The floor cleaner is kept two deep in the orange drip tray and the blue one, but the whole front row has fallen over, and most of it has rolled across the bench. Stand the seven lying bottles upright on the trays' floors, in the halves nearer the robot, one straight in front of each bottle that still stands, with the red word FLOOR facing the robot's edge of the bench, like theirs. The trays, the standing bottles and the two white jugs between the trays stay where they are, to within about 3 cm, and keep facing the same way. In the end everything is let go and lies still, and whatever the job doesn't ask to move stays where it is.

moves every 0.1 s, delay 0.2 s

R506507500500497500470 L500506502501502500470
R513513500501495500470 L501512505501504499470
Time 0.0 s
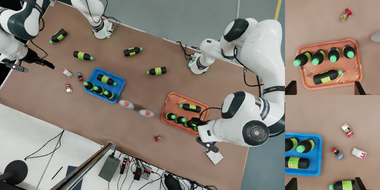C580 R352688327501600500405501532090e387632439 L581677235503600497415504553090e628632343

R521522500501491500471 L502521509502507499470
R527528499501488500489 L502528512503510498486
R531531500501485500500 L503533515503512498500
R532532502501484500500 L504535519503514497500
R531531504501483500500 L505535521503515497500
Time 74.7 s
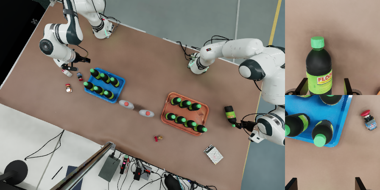C580 R390725353504597523401501514090e393629453 L705768237497597525402502480060e656648316

L513503492
L513503491498501500500
L512503491
L511503491
L508502491
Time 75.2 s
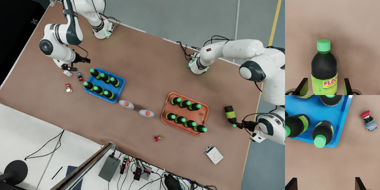C580 R390725352504597523401501514090e393629452 L708769236497597523402502480060e658649315

L506501492
L505500492
L504499492
L504499492
L504499492
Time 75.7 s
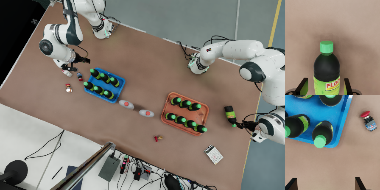C580 R390725352504597523401501514090e393629452 L710770236497597523402502479060e658650314

L503499493
L502500495
L501500498
hold
hold
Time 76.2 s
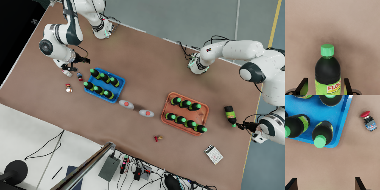C580 R390725352504597523401501514090e393629452 L711770234497598522402501481060e659651314

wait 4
L501506496
L502513492
L504522485
L506530480
L506537479
L506540479
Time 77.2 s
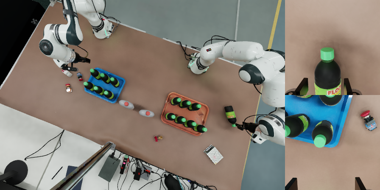C580 R390725352504597523401501514090e393629452 L711773233497598522402501481060e659653311

L505540483
L503537487
L502531492
L501526496
L500519498
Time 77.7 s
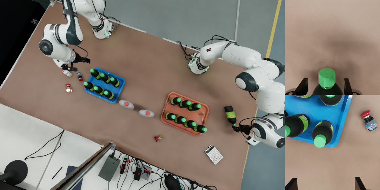C580 R390725352504597523401501514090e393629452 L713787228498597522402502481060e661662304

L500514499
L499508499
L499504499
L499501498
L498501498
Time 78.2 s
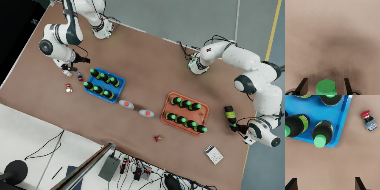C580 R390725352504597523401501514090e393629452 L714793228498597523402503481060e662666302

L498501498
hold
hold
hold
L500499500500500500460
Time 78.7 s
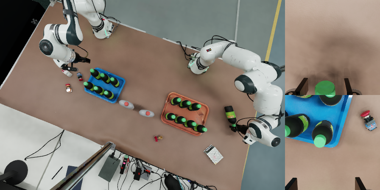C580 R390725352504597523401501514090e393629452 L713794227497598522402501481060e663666302

L500499500500500500460
L500499500500500500460
L500500501500500500460
L500500501500500500469
L500500501500500500469
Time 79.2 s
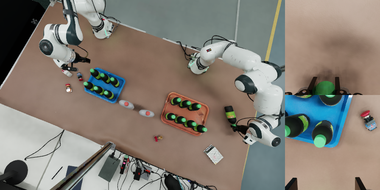C580 R390725352504597523401501514090e393629452 L713794227497598522402501481031e663666302

L500500501500500500469
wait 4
L500491502
L499482504
L499470508
L498458511
L496448518
L494443525
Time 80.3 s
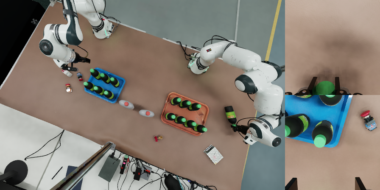C580 R390725352504597523401501514090e393629452 L714792226497598521402501481031e663665303

L492443532
L491445537
L490447539
L490449540503501499490
L490451538501501498490
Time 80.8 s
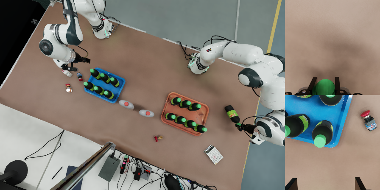C580 R390725352504597523401501514090e393629452 L713777230495598519402499480031e661656310

L491454534499501497490
L492459529496502496490
L494463525494502496490
L495466521491501495490
L495468520490501495490
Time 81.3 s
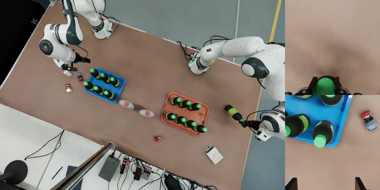C580 R390725352504597523401501514090e393629452 L711764238495599516402499480031e658645320

L495467519489501495490
L494466518488501495490
L493464517487501496490
L493463516487501496490
L492463515488501497490
